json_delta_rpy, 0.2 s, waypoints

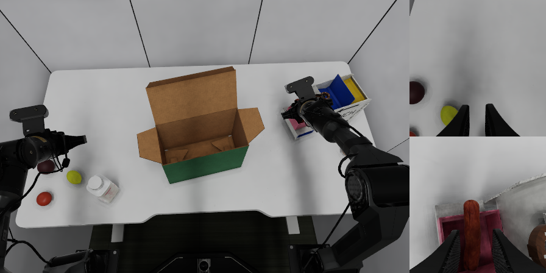R 457 -323 124, 58 -18 -79, 14 -94 32, 27. L 295 362 229, 51 9 -86, 19 -98 0, 12. Camera 1 -1 880, 42 -1 -91, -1 -100 0

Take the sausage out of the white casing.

{"right": {"position": {"x": 4.8, "y": -3.2, "z": -17.7}, "rotation": {"roll": 0.1, "pitch": -0.2, "yaw": 0.2}, "grip": 0.26}, "left": {"position": {"x": 0.0, "y": -0.1, "z": 0.0}, "rotation": {"roll": -0.1, "pitch": -0.1, "yaw": 0.5}}}
